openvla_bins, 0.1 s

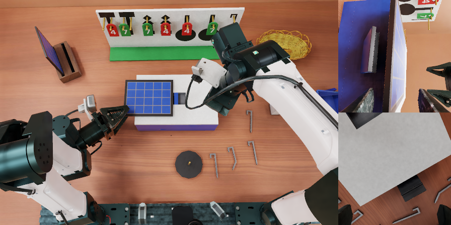R 138 -49 686, -10 18 98, 51 -84 20, 81. L -132 -2 747, 78 -54 32, 13 -35 -93, 44. Camera 795, -1 -32 -95

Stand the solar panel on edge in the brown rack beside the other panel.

141 130 123 133 129 149 214 127 128 128 128 128 128 117
